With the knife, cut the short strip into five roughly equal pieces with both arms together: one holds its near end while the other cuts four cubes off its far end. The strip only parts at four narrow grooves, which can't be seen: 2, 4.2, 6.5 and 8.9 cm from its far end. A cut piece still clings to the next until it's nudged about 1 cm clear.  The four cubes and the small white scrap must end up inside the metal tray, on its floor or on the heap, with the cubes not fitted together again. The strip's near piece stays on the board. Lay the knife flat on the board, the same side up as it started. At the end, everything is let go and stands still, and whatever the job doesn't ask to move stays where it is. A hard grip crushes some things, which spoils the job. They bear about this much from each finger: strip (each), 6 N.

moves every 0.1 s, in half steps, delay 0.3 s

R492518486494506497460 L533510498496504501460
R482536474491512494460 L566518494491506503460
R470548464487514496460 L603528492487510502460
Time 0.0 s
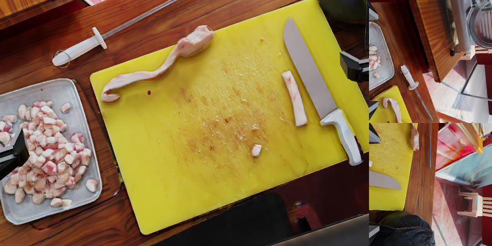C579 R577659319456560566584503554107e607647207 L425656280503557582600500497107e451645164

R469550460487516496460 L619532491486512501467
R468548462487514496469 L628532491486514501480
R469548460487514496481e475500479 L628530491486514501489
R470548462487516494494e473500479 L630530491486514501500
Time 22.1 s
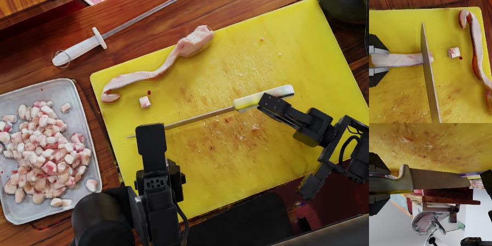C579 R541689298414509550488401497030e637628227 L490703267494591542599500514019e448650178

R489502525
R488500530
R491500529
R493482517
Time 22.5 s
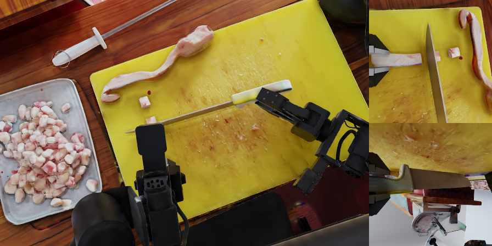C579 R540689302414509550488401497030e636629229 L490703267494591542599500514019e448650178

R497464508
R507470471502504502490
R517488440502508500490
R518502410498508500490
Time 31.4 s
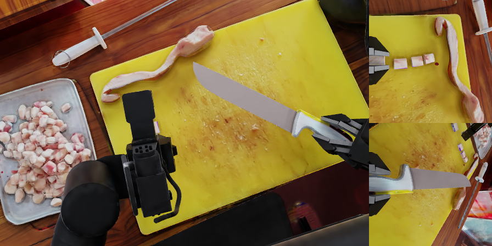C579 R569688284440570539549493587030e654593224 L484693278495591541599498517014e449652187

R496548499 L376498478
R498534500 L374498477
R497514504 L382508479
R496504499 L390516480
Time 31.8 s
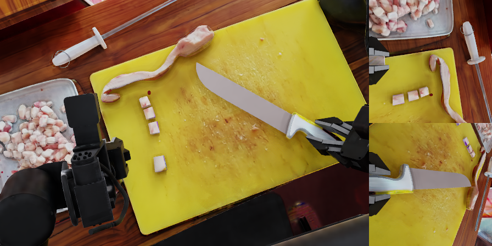C579 R569699283441572536551499586030e653598228 L461690275494591542598498517014e436645181

L426534483
L455546488
L485530493
L495510495
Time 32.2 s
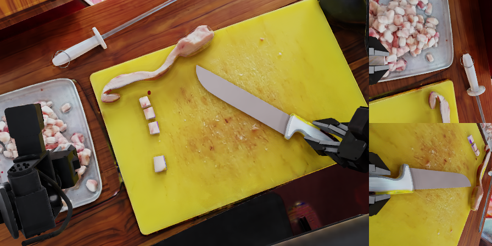C579 R569701284441572537552499586030e652600228 L441693271493590542598499518014e427638175

hold
hold
hold
R500498500500500502527 L500500500500500500517
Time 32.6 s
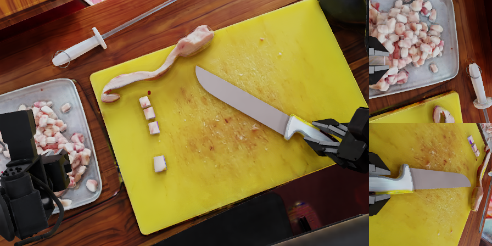C579 R569701284440572536551499586030e652600228 L439697271493591542598499518014e426637173

R500498500500500502527 L500500500500500500516
R504502501498500500524 L520472504500500500511
R504504499498500498507 L541444509
R506472503 L579456526
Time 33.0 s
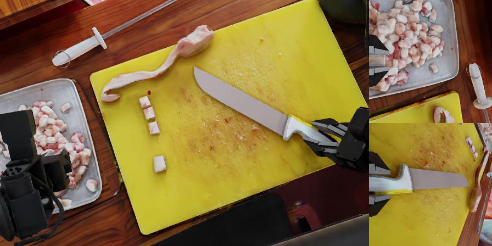C579 R568700284439571536551499586048e652600228 L439697271493591542598499518027e427637174

R505438505 L606484533502498500500
R512422512 L630498534
R525426517 L630496534503500496500
R535432531 L626498533
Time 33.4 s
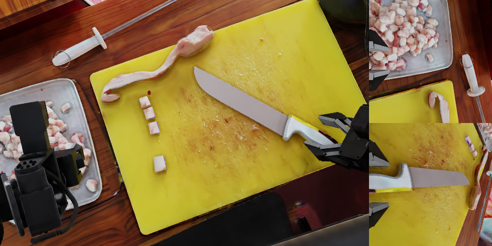C579 R569694285440571537551499586055e653596227 L452690273491591541598501520029e433643179

R538438537 L625502531500498498500
R524464525 L609510528
R508488510 L595518523e551516534
L550512513e521506520
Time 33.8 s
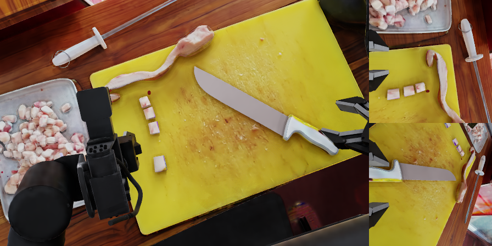C579 R575681290440572535551500586055e654589221 L476690280490591541598501521029e446651188

R499500496 L520504504
R499500496
hold
hold
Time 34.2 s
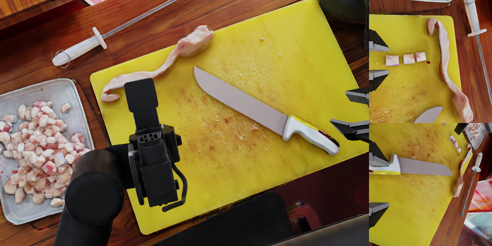C579 R576679291440571536551499586055e654589218 L488693282491591541598500521029e454654193

hold
L496522520
L493544537500498500500
L493548529500498500495
L497544516500498500495
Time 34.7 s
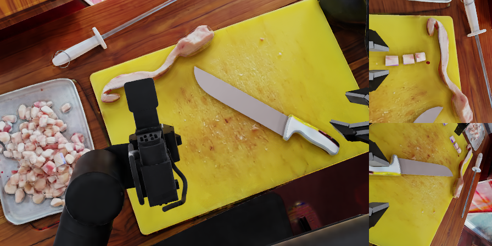C579 R576679291440572536551500586055e654588218 L488695284492591542598500521029e454654194

L499526504500500500495
L498508500498500500495
L498498502500500500495
L498498502500500502495
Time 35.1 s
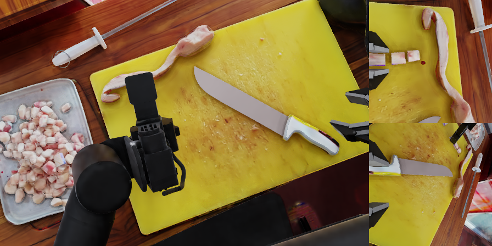C579 R576679291440572536551500586055e654588218 L487703288491591541598499522025e454654196

L498500502500500502495
L500500500500500500495e491498503
L500500500500500500495
L498500500500500502495
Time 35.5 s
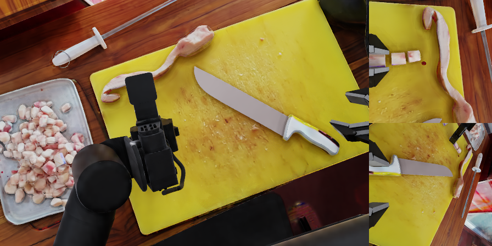C579 R576679291440572536551500586055e654588218 L486703288491591541597500522018e453654196

L480466498
L464432498
L422430502
L392446501
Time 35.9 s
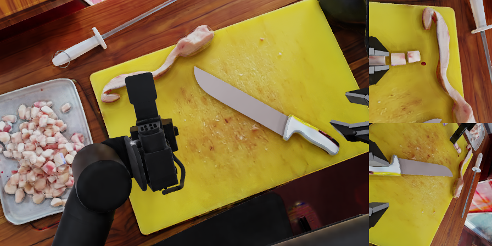C579 R576679291440572536551500586055e654588218 L486701287491591540598500522014e451653196

L368472498
L366488498
L365498494
L365500492
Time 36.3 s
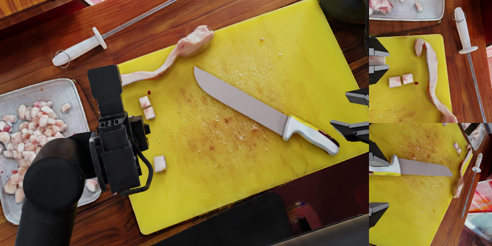C579 R576679291440572536551500586055e654588218 L468690287492591541598499521013e441650195

L365500492
L363498491
L374506491
L383514493
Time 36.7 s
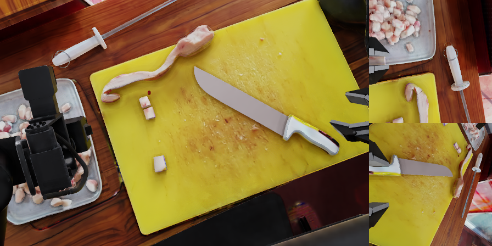C579 R576679291440572536551500586055e654588218 L443690286492591541598499521013e427641190

L422532492e466466486
L450544495e482480489
L485532495
L496510497
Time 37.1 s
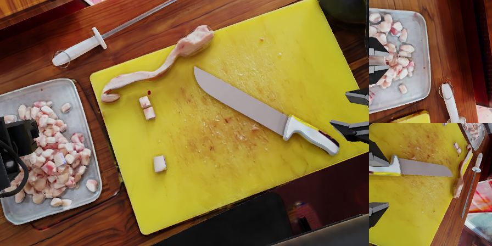C579 R576679291440572536551500586055e654588218 L420693285490590542597500522013e419634187

hold
hold
L500498502502500500517
L500498502502500500517
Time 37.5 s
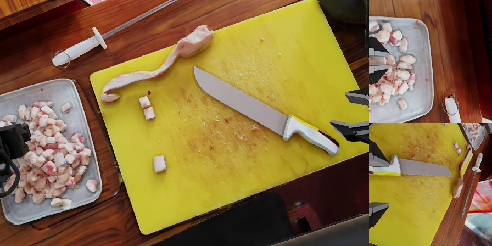C579 R576679291440572536551500586055e654588218 L419697284491591541597500522013e417633186

L526472503500500500512
L552442505
L592454517502498498500
L616482519504496499500
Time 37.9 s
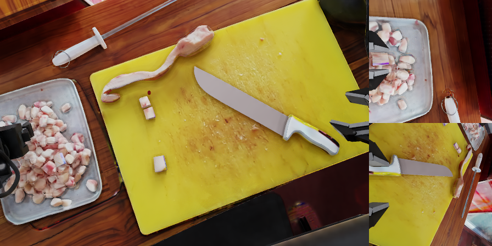C579 R576679291440572536551500586055e654588218 L420696283490591540597501523029e419634187

L642500515503498496500
L640500515501498496500
L640500515501496496500
L640498515
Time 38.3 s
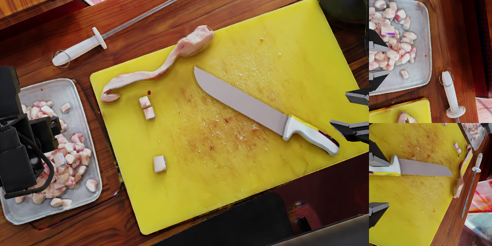C579 R576679291440572536551500586055e654588218 L440690286488591541597501525029e427641191

L638502513501498496500
L634504514500498498500
L616512511500498498500
L602518508e549514519
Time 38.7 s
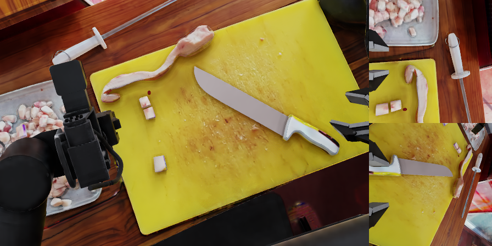C579 R576679291440572536551500586055e654588218 L466690289488591540596501528029e442650196

L556512504e521504510
L522504500
hold
hold
